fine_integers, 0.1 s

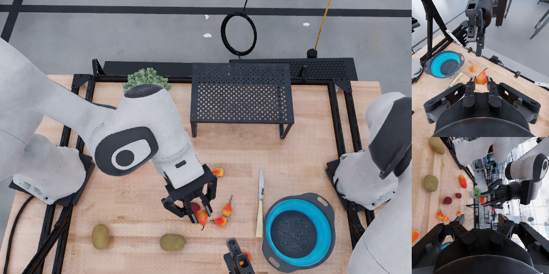R -227 -49 256, 89 38 -24, 27 -2 96, 85. L -148 19 253, -52 -31 -80, -52 86 1, 27. Camera -284 -5 1027, 39 2 -92, 2 -100 -1
-22741,-4882,25596,12517,16644,14170,8494,-14776,1850,25327,6768,-24126,2176,2668

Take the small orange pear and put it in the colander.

-21225,-3444,24984,10150,16678,14919,8495,-14810,175,25214,6168,-23720,2270,1
